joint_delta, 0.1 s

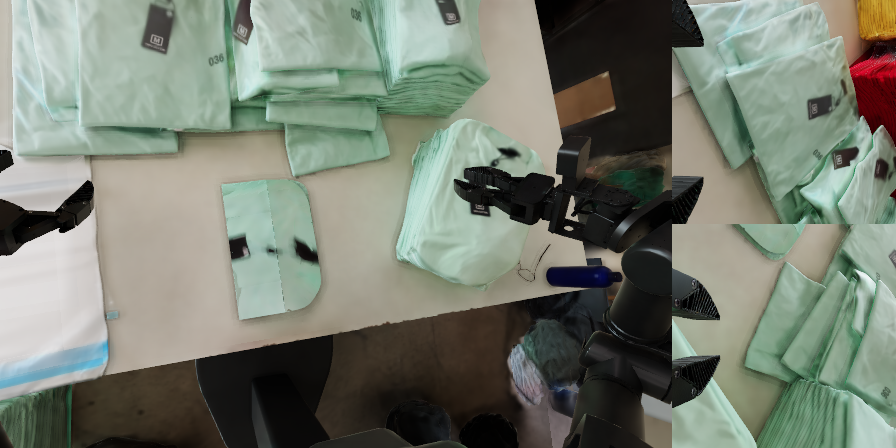R joints -36 -61 5 -122 -65 89 18, 471 -279 244, 46 40 -79, 64 -77 -2, 32. L joints 5 37 30 -116 14 56 -49, 479 445 149, 76 -32 -56, -37 -93 2, 105. Camera 299 201 758, 14 -34 -93, -5 -94 34

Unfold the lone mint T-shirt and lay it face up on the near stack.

R361481643566254507266499
